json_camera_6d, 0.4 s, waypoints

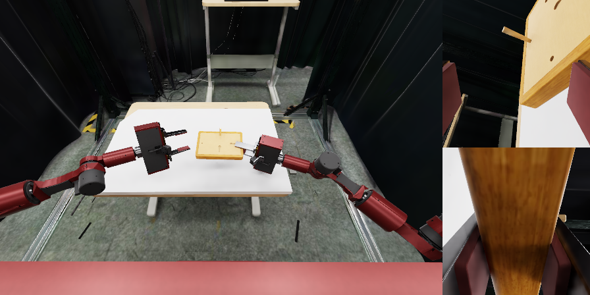R 64 -1 716, -94 -28 22, 0 -61 -79, 21. L -130 -26 674, 89 -27 37, 8 89 44, 57. Base. Head 0 48. Camera 648, 0 -67 -74
{"right": {"position": [0.064, -0.001, 0.716], "rotation": [-0.353, 0.738, -0.575, -0.001, -0.614, -0.789], "gripper": 0.021}, "left": {"position": [-0.130, -0.026, 0.674], "rotation": [0.444, 0.365, -0.818, 0.084, 0.892, 0.443], "gripper": 0.057}, "base": [0.000, 0.000, 0.000], "head": [0.000, 0.836]}

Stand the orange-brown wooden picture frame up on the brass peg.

{"right": {"position": [0.064, -0.004, 0.715], "rotation": [-0.354, 0.737, -0.576, 0.002, -0.615, -0.788], "gripper": 0.017}, "left": {"position": [-0.136, 0.013, 0.699], "rotation": [0.333, 0.735, -0.590, 0.006, 0.624, 0.781], "gripper": 0.057}, "base": [0.000, 0.000, 0.000], "head": [0.000, 0.836]}
